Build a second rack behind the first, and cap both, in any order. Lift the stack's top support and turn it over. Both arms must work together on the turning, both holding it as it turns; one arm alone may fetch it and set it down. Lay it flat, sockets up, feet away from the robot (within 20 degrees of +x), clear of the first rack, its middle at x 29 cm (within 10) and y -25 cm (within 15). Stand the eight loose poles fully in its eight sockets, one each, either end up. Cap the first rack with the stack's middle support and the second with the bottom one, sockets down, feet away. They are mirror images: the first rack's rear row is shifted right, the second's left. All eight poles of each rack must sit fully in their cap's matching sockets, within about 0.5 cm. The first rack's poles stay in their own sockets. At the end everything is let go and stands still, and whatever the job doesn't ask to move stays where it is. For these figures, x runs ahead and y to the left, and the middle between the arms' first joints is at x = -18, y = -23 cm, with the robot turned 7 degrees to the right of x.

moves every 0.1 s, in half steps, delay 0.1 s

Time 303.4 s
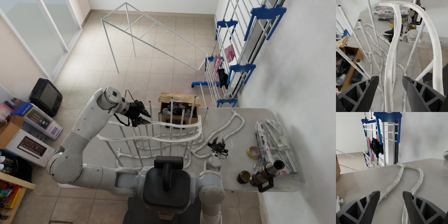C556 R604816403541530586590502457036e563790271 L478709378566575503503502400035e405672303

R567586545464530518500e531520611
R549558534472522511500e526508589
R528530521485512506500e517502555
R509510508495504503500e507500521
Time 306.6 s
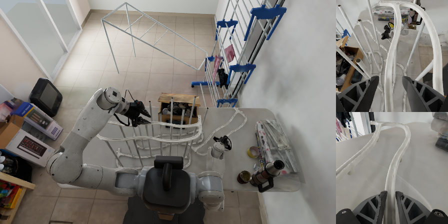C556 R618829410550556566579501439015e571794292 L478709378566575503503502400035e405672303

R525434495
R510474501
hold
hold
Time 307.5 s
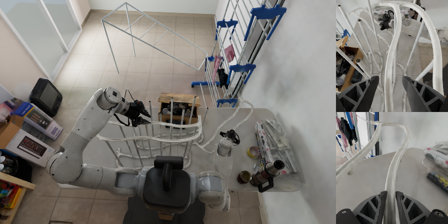C556 R627804415551544574585490448015e580790292 L478709378566575503503502400035e405672303

R510310550506460439490e589448511
R493314541503462436490e589438511
R477328529498466436490e582432511
R467354519494470441490e572432509
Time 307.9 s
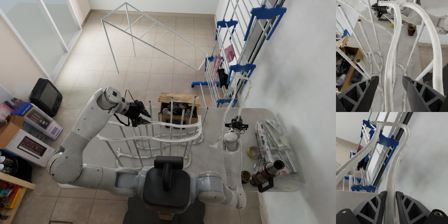C556 R627767424542521588583452472015e598779294 L478709378566575503503502400035e405672303

R468382512494476448490e558438508
R473414506493484460490e541450507
R483450503496492477490e524468505
R493476500500496491490e510488501
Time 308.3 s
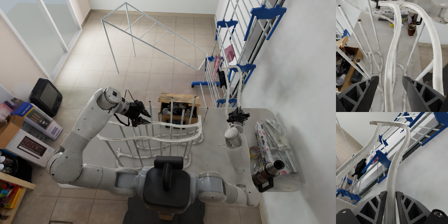C556 R621746427533514593566426487015e609768296 L478709378566575503503502400035e405672303

R499494498
R502496499
hold
hold
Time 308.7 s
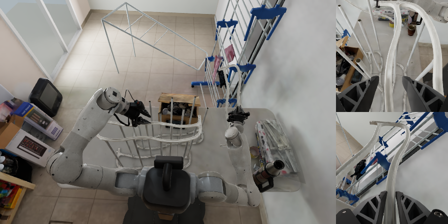C556 R621744427532513594565425488015e610767296 L478709378566575503503502400035e405672303

R499490503504500502490e499502505
R496468514513500506490e497504518
R495436528526500513490e495508535
R494408538535500521490e490508552
R495382540544500528490e489504566
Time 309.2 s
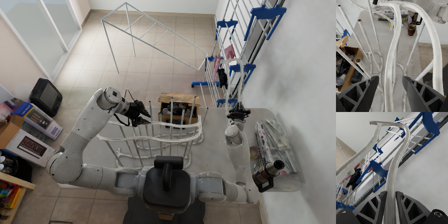C556 R620736431532504595570432479015e609768301 L478709378566575503503502400035e405672303

R496362537551502533490e486498577
R497352532554502538490e484492585
R497348527553500541490e483482591
R501350518550502543490e484470592
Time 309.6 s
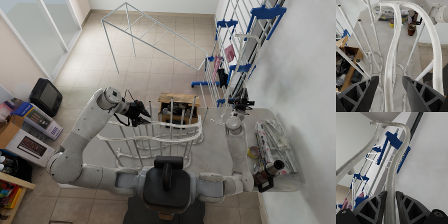C556 R619708438536478591584464459015e606767316 L478709378566575503503502400035e405672303

R500358509544502541490e483460588
R496372505539500540490e483456579
R496392500533498537490e486454568
R495414499525498532490e487456554
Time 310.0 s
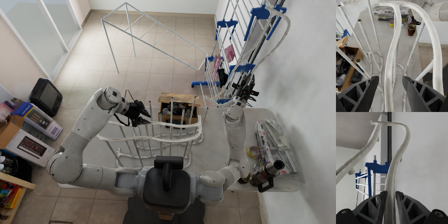C556 R620682439546464581588505453015e602760333 L478709378566575503503502400035e405672303

R495436499517498522490e491464540
R493460500510498513490e493478525
R497484499503500505490e497490511
R498496501
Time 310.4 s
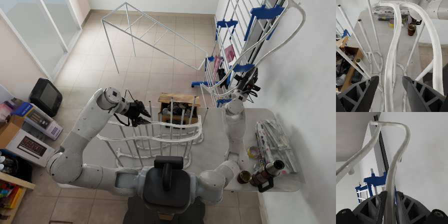C556 R619671439551463578586523455015e601754340 L478709378566575503503502400035e405672303

hold
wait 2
R441476502499492498490e493488516
R309428489495474487490e477456548
R206388454494462469490e463428567
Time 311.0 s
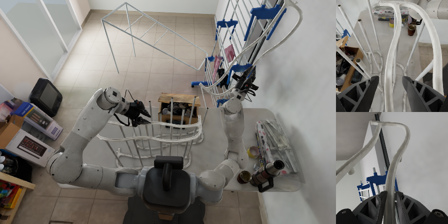C556 R610668440547465581588521458015e599751343 L478709378566575503503502400035e405672303

R306418454502474476490e476450543
R384448458503486482490e486466524
R448484481499496489490e493482511
R470484487504496495490
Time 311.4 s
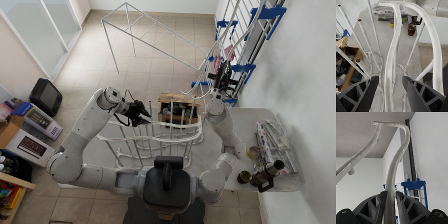C556 R574655432528461588596506472015e595743351 L478709378566575503503502400035e405672303

hold
hold
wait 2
L507492508504496502500e510492497
L525466532516488504500e534472487
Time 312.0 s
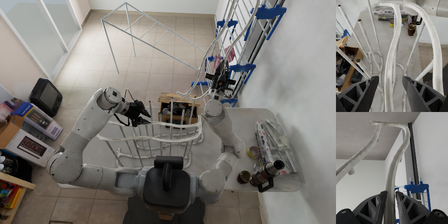C556 R572654431527459587596505473015e594742352 L478709378565576504504502400035e406671302

L550432555535478510500e565452472
L567408568549472513500e591444457
L579394565555470515500e608446452
L582394559554470513500e615458451
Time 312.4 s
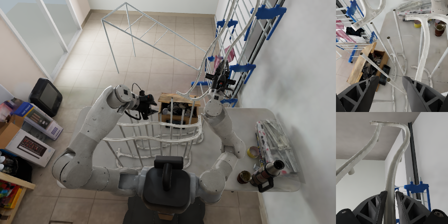C556 R572654431527459587596505473015e594742352 L489694390556574536520530407035e420662297

L579404545549474513500e609472454
L564426530541480511500e591484462
L543454515526488506500e557494474
L516482504510496501500e522498490
